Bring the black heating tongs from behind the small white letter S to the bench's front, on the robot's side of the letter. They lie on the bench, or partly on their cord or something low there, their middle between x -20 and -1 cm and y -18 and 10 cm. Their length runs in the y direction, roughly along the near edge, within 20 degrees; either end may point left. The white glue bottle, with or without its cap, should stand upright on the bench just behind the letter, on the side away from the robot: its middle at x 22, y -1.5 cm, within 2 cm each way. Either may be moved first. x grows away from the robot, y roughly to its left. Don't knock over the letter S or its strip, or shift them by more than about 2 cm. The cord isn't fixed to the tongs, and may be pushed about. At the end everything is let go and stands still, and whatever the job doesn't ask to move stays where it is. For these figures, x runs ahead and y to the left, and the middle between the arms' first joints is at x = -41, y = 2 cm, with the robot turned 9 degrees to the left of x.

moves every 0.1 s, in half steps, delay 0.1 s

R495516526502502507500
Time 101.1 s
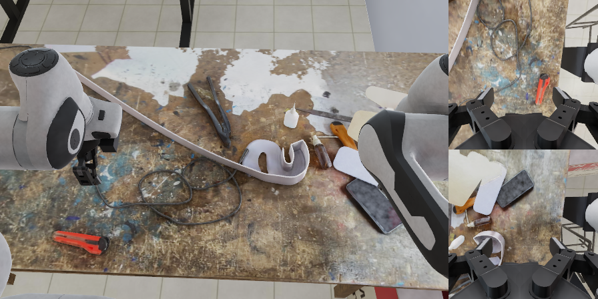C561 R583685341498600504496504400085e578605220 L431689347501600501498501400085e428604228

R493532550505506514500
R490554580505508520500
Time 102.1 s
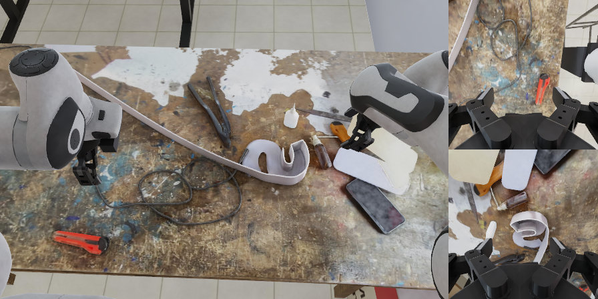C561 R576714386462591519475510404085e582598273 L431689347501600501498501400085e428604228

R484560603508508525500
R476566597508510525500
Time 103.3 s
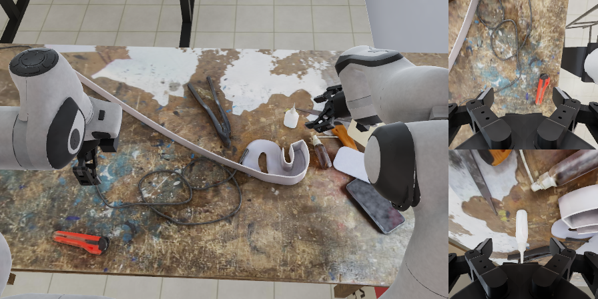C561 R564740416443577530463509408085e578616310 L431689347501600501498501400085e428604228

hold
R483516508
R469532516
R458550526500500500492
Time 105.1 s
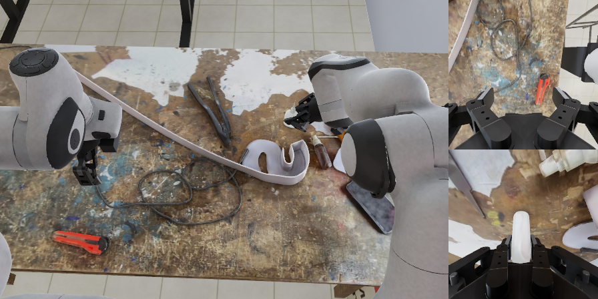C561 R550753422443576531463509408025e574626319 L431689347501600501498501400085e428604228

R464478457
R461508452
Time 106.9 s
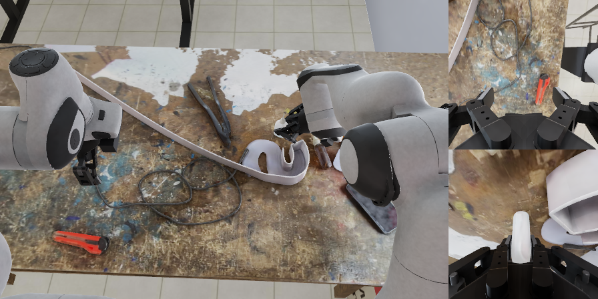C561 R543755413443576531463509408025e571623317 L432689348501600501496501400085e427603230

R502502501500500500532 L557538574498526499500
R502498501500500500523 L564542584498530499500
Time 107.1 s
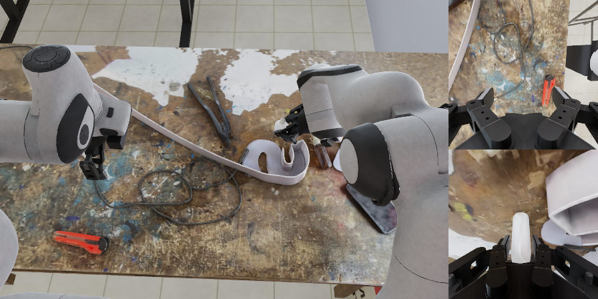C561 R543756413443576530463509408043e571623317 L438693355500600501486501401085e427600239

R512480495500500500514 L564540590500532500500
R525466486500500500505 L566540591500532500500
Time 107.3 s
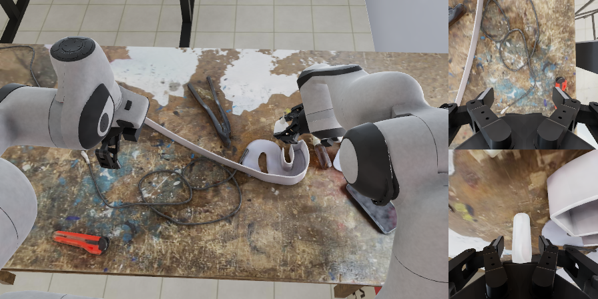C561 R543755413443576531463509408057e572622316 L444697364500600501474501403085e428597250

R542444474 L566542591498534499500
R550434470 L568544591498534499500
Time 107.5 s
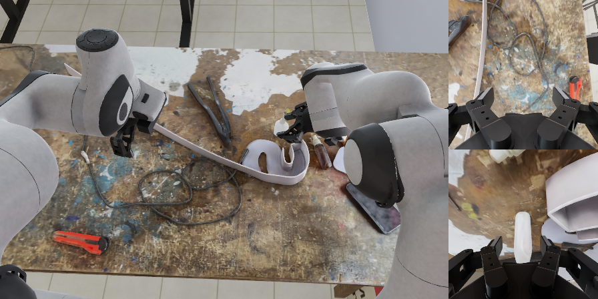C561 R547750411443576531462510408057e573619313 L451702373500600500462500408085e430596263

R559428464498500501514 L568542591498532499500
R566428462498500501514 L569542589500532500500
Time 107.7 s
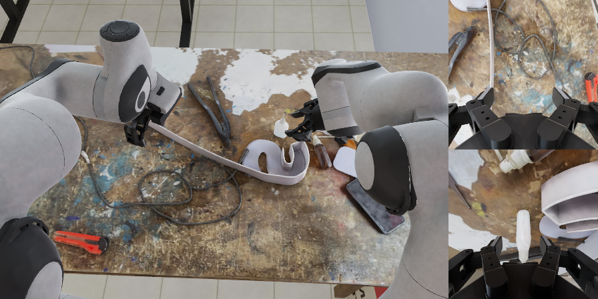C561 R553742409443576531462510408060e576614307 L459706383500600500451500413085e433597275

R576432458498500499524 L566542591500534500500
R579434460498498499514 L566542593500534500500
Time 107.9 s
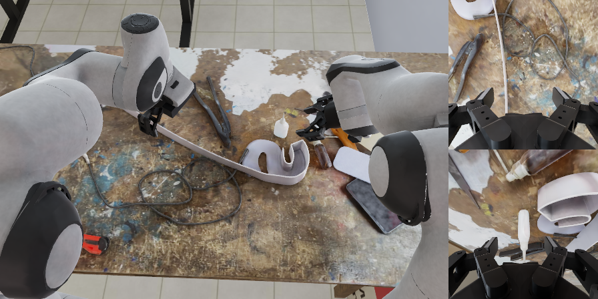C561 R561735405443576532462510408071e578610301 L466711392500600500440500420085e436600286

R579438461498498499513 L566542591498532499500
R578438463498500501506 L566542591498532499500
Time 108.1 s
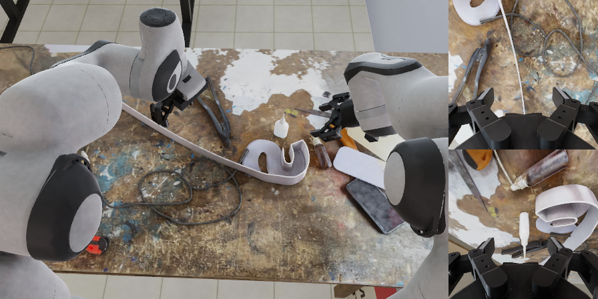C561 R570729402443576531463510408084e581606295 L473715401501600500430501428085e439604296

R574444464 L566542591498534501500
R568448465 L566542591499534502500
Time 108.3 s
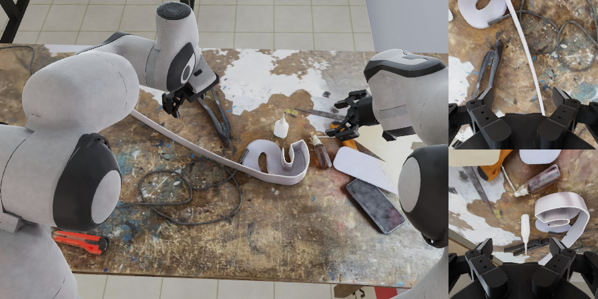C561 R578722398443576531462510408085e583603290 L479720410501600500422500438085e442610306

R553458473 L565550588499534502500
R542466476 L562558583498532499500
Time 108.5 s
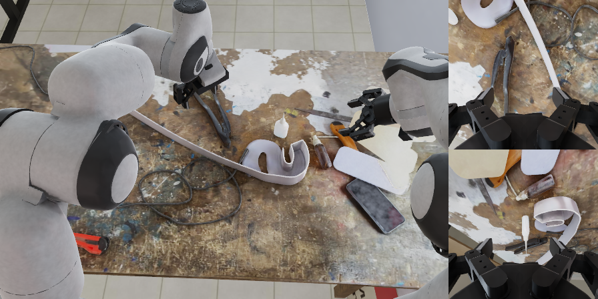C561 R584718396443576531462510408085e585602286 L487725419500600500414500448085e445617315

R518484486 L549568569498524499500
R504496493 L540570557498518501500
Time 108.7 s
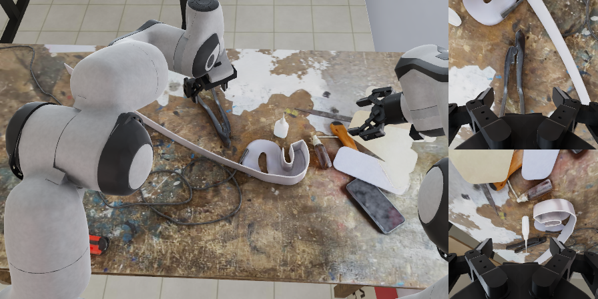C561 R587715394443576531462509408085e585601284 L492732427501600500410500457085e448626323

R497504497 L523562531499510502500
L512552516
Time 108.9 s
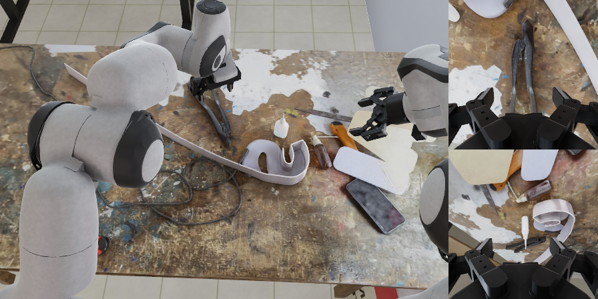C561 R587716394443576531462509408085e585601284 L495739431500600499408499461085e450632328

L501526504
L499508502
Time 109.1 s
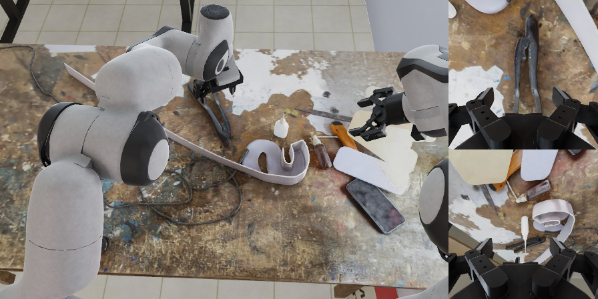C561 R587716394443576531462509408085e585601284 L495743431500600499408500461085e451634329

hold
hold
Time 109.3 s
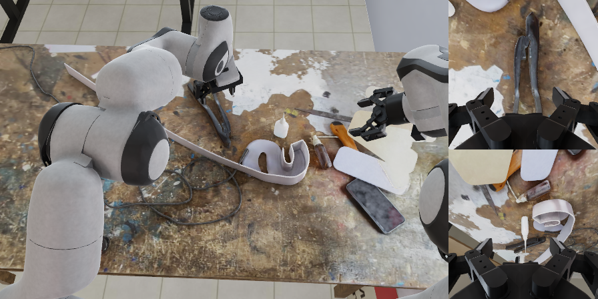C561 R587716394443576531462509408085e585601284 L495742431500600500408500461085e451635329

hold
hold
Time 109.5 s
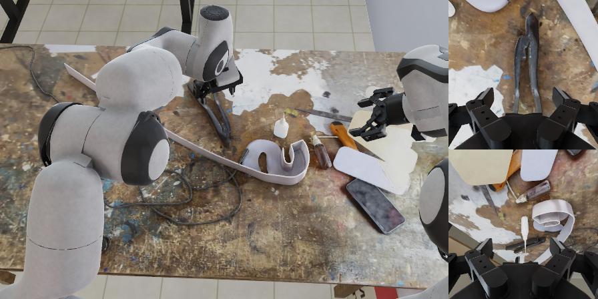C561 R587716394443576531462509408085e585601284 L495742431500600499408500461085e451635329

hold
L496524499
L492544498
L492564500
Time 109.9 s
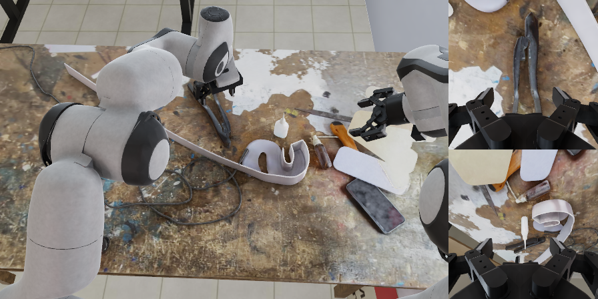C561 R587716394443576531462509408085e585601284 L494746431499600499408499461085e451636330

L494566500
L496556501500500500494
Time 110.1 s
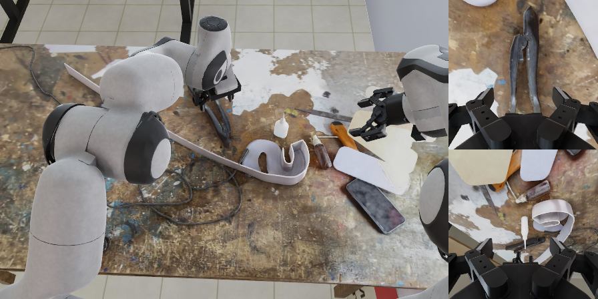C561 R587716394443576531462509408085e585601284 L494754430500600499408499461085e451639332

L498548501500500500494
L499534504500500500493
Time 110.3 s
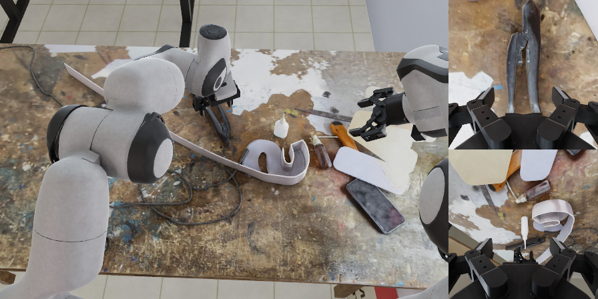C561 R587716394443576531462509408085e585601284 L493759430500600499408499461079e452642333

L501526504
L501512504502500501460
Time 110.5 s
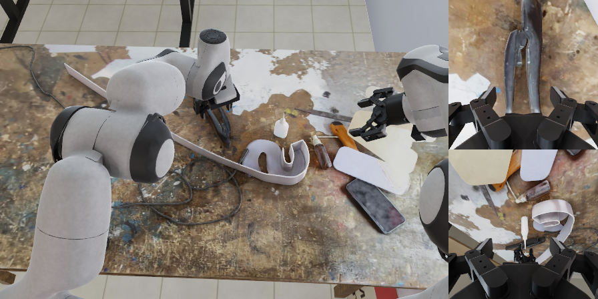C561 R587716394443576531462509408085e585601284 L493762430500600498408499461076e452643334

L501504504502500499460
L499498502502500501460
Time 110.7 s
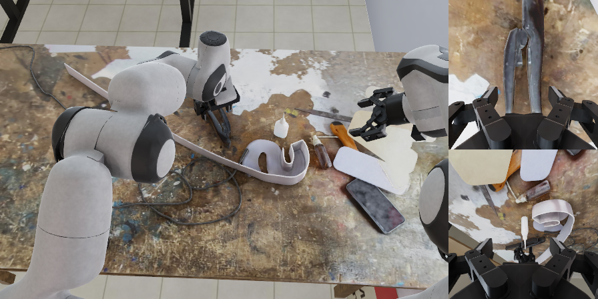C561 R587716394443576531462509408085e585601284 L494762431500600499408499461065e452644334

L498500499500500500460
L501500498500500500460
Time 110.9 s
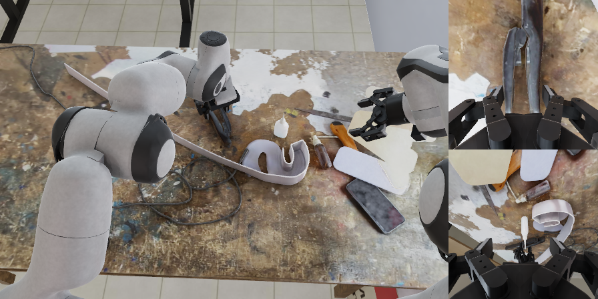C561 R587716394443576531462509408085e585601284 L493762431500600500408499461046e452644334

L501502498500500500460
L501504498500500500463
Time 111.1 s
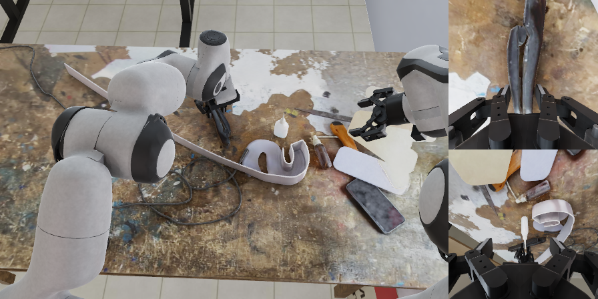C561 R587716394443576531462509408085e585601284 L493762431500600500408499461035e452644334

L501504498500500500465
L501504498500500500465
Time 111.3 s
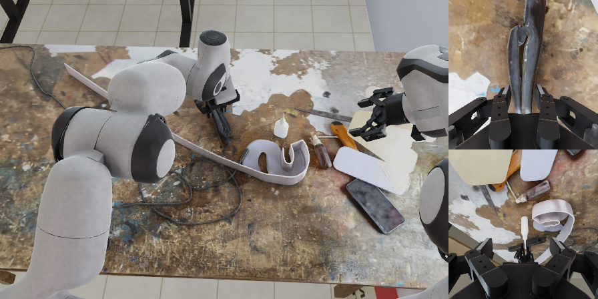C561 R587716394443576531462509408085e585601284 L493762431500600500408499461035e452644334

L501504498500500500465
L501486498
L501466498
L501436498
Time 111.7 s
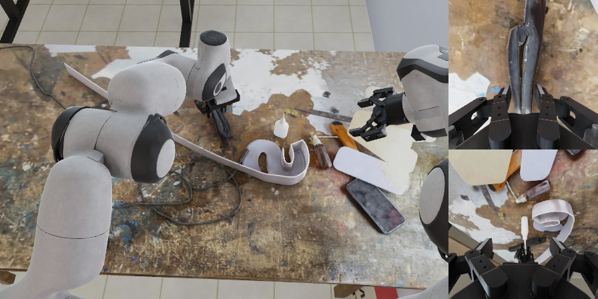C561 R587716394443576531462509408085e585601284 L494761430499600500408499461035e452642333

L500414500
L509408482498496499490
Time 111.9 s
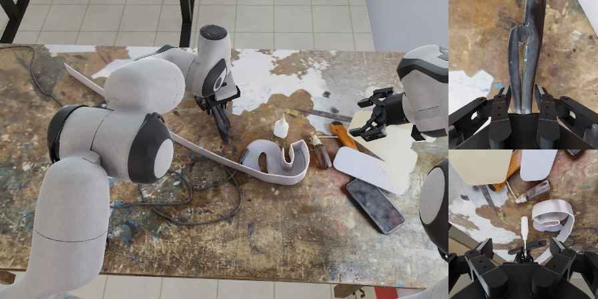C561 R587716394443576531462509408085e585601284 L494752431499600500408499461035e451638331

L520412464499490498490
L543446427500480500490
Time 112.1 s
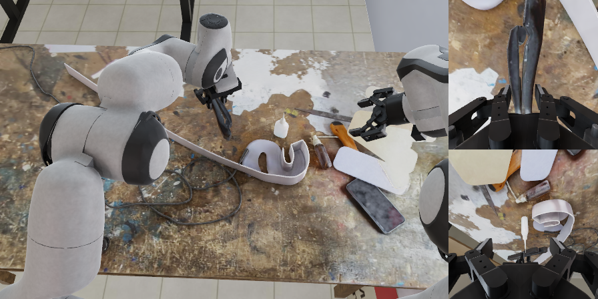C561 R587716394443576531462509408085e585601284 L496743427500600499409499458035e451632328

L555478403500474500490
L565506391502472501490
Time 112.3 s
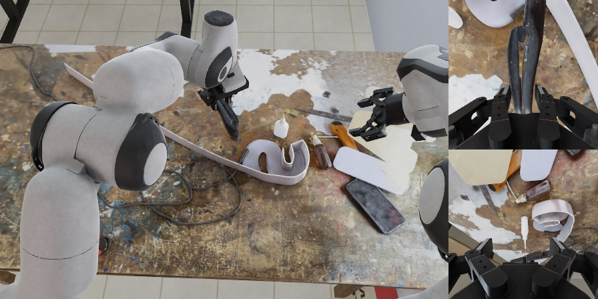C561 R587716394443576531462509408085e585601284 L502741417499600498414498449035e452626322

L558502400502470499490
L554492403502470501490
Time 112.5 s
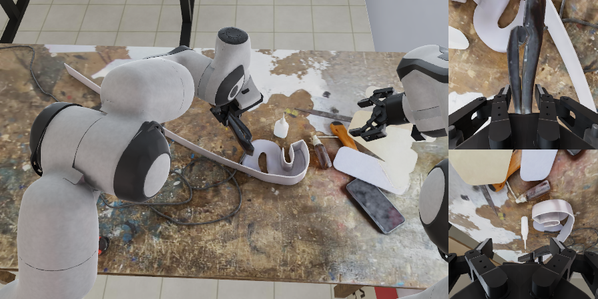C561 R587716394443576531462509408085e585601284 L508742406500600499420499440035e455622317

L556492401500472500490
L560496400502472499490
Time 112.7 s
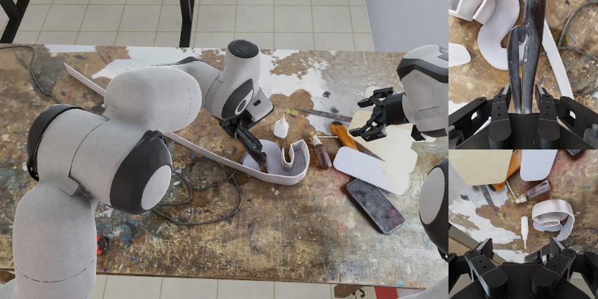C561 R587716394443576531462509408085e585601284 L514741396499600498427498432035e456618312

L558498402502470499490
L556494401502470501490
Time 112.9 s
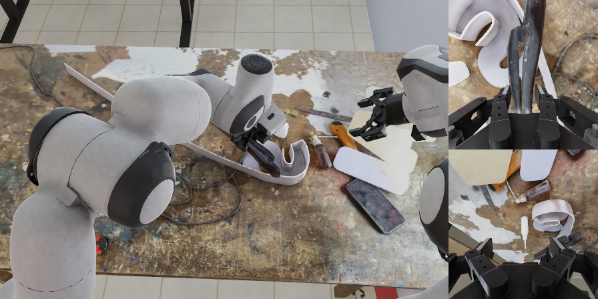C561 R587716394443576531462509408085e585601284 L519742388500600499433499426035e458616309

L558494400500472500490
L562496403502472499490
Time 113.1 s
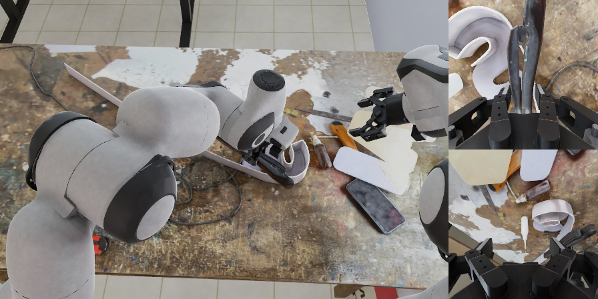C561 R587716394443576531462509408085e585601284 L527742374499600499443499418035e460613303

L560498402502470499490
L558496402502470501490
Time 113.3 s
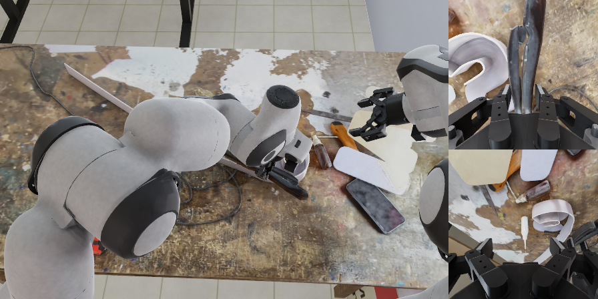C561 R587716394443576531462509408085e585601284 L533743363500600499453499412035e462612299

L560494402500472500490
L559502404502472499490
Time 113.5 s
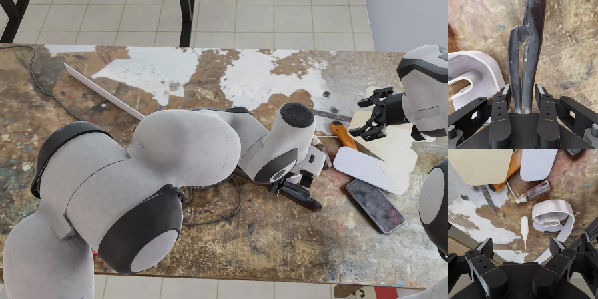C561 R587716394443576531462509408085e585601284 L540742353500600499463499407035e464611295

L559514406502470499490
L545542427502476501490
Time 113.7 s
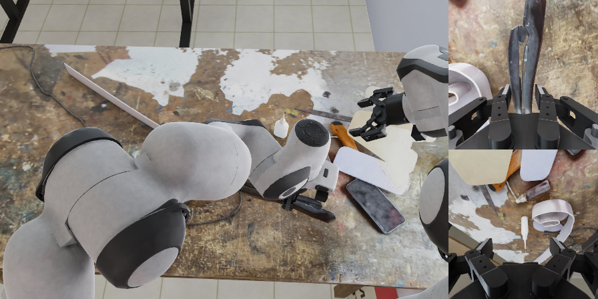C561 R587716394443576531462509408085e585601284 L544743345500600499471499404035e465611293

L535560449500480500490
L517568484501488498490
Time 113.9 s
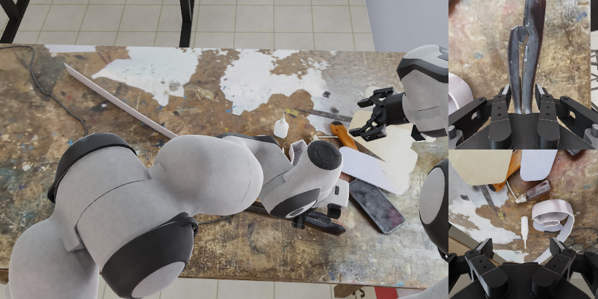C561 R587716394443576531462509408085e585601284 L549750335500600499481499402035e470613292

L512560495
L508536502
